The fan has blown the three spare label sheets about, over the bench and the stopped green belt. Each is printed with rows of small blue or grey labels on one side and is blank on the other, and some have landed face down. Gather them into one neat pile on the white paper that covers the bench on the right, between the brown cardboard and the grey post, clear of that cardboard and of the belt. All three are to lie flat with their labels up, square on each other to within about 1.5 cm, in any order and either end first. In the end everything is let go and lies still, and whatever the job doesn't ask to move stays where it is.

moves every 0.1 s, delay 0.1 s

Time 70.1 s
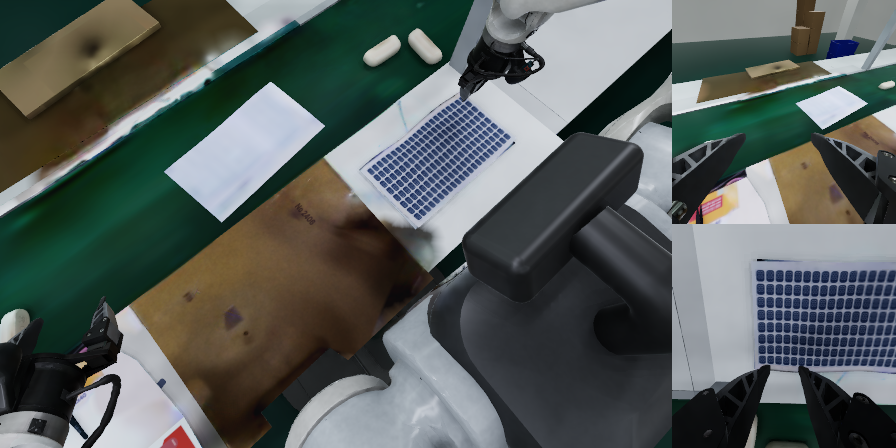C570 R569666388497600502426499433037e610546347 L411626262474557578595500531082e486621169

R431498505502496502500
R431501505503497502500
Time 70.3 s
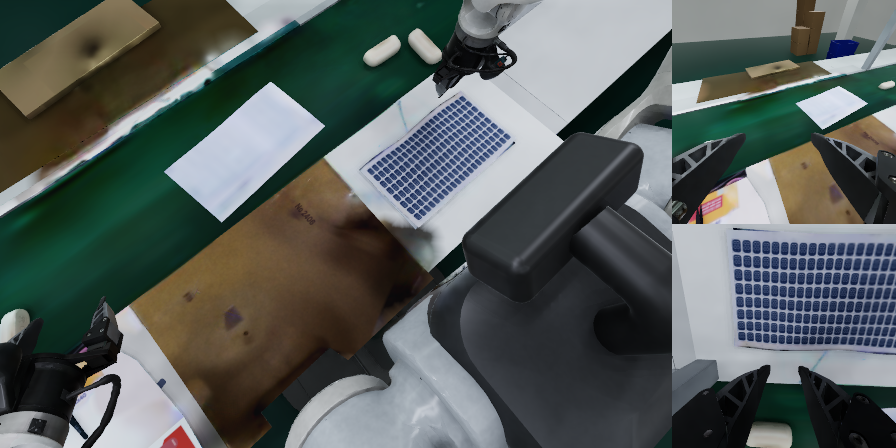C570 R558665389496600503427499432037e603545349 L411626262474557578595500531082e486621169

R431502505503497502500
R430502504502496502500
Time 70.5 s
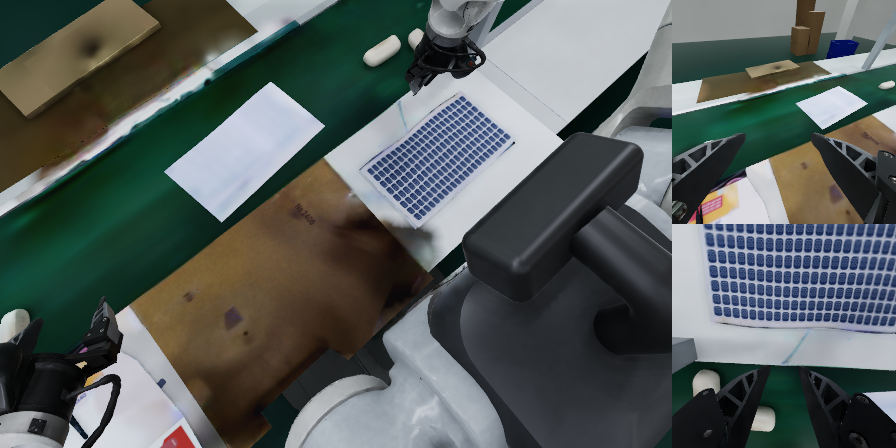C570 R541665390494600505428500430037e591546353 L411626262474557578595500531082e486621169

R430502505502497502500
R430502506502497502500
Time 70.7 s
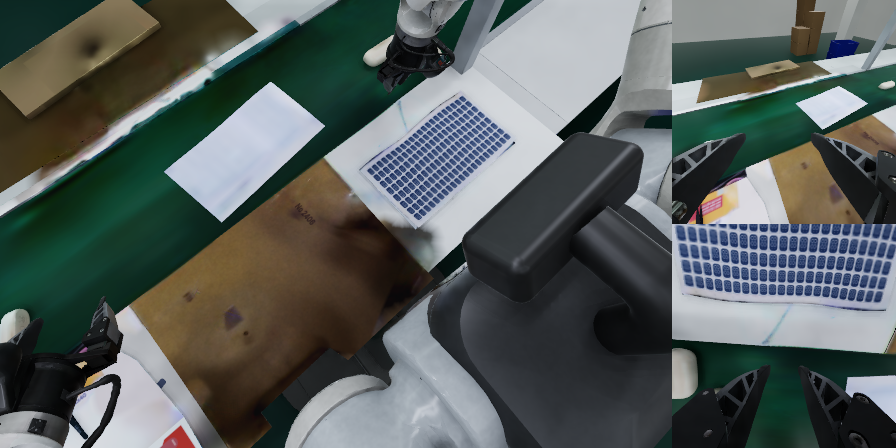C570 R526665391492599507429499429037e580548354 L411626262474557578595500531082e486621169

R431502506502497502500
R431502506503497502500
